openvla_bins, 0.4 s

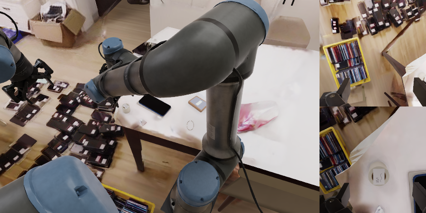R -166 -26 970, 1 63 78, 68 -57 45, 88. L -412 -46 713, 3 50 87, 56 -73 40, 87. Camera 818, -1 -62 -78

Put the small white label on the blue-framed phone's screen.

128 130 130 128 128 128 139 128 128 128 128 128 128 255
